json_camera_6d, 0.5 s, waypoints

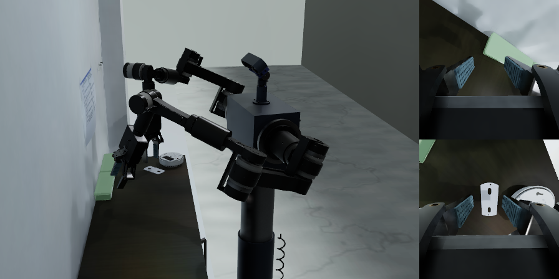R -236 73 1953, -1 94 35, 60 -27 76, 54. L -321 139 1702, -41 78 47, -46 -63 62, 57. Base. Head 0 40. Camera 793, 0 -94 -34
{"right": {"position": [-0.236, 0.073, 1.953], "rotation": [-0.803, -0.217, 0.555, 0.596, -0.271, 0.756], "gripper": 0.054}, "left": {"position": [-0.321, 0.139, 1.702], "rotation": [-0.783, -0.038, -0.621, -0.465, -0.628, 0.624], "gripper": 0.057}, "base": [0.000, 0.000, 0.000], "head": [0.000, 0.697]}

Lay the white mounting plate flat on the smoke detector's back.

{"right": {"position": [-0.238, 0.077, 1.964], "rotation": [-0.808, -0.221, 0.547, 0.589, -0.267, 0.762], "gripper": 0.056}, "left": {"position": [-0.321, 0.139, 1.702], "rotation": [-0.783, -0.038, -0.621, -0.465, -0.628, 0.624], "gripper": 0.059}, "base": [0.000, 0.000, 0.000], "head": [0.000, 0.696]}
